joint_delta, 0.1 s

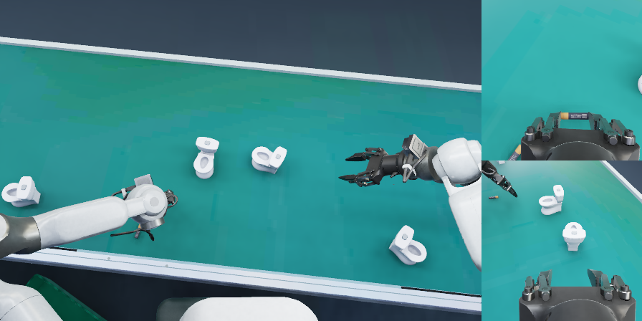R joints 40 10 -74 87 48 -24 -66, 512 -330 240, 27 58 -77, 91 -42 0, 58. L joints 149 44 -90 -105 -147 -3 -58, 501 191 45, 41 7 -91, 31 -95 7, 44. Camera 62 -19 1262, 42 -3 -91, -2 -100 2

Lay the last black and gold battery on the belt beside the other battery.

R500500500500500500500501 L528401473460457405416456
